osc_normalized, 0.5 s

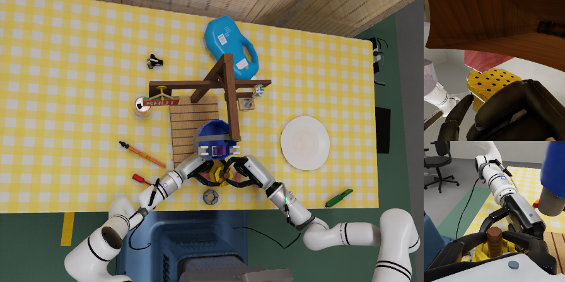R 330 -14 142, -25 91 -33, 96 27 -1, 18, tips -7 79 132, -5 121 138, -14 89 85, -32 88 81, -51 93 79. L 335 -10 105, -38 -91 16, 90 -40 -15, 58, tips 13 58 135, 15 135 143, 20 86 84, 37 87 77, 56 94 73. Camera 347 258 1032, 10 -25 -96, -1 -97 25

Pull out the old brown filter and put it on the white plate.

[0.008, -0.128, 0.235, -0.124, -0.051, -0.011, 1.00, 0.000, 0.000, 0.000, 0.000, 0.000, 0.000, 0.000, 0.000, 0.000, 0.000, 0.000, 0.000, 0.000, 0.000, 0.000, 0.001, 0.001, -0.003, 0.000, 0.000, 0.000, 0.77, 0.000, 0.000, 0.000, 0.000, 0.000, 0.000, 0.000, 0.000, 0.000, 0.000, 0.000, 0.000, 0.000, 0.000, 0.000]
